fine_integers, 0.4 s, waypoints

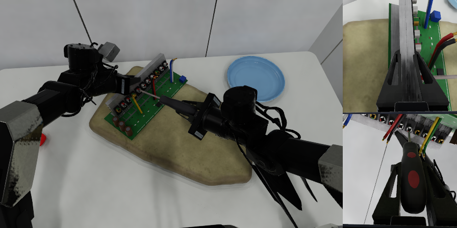R 350 -44 146, 63 67 -40, -78 54 -32, 26. L 482 81 106, 48 -71 -52, -64 -69 35, 16. Camera 62 6 646, 48 -4 -88, -7 -100 0
35032,-4436,14551,-11081,16619,2923,2641,48245,8119,10623,22094,-6271,9956,1608

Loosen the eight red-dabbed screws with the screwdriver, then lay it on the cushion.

35660,-4082,14151,-15078,12365,-1519,0,48114,8216,10433,22204,-6297,9561,0
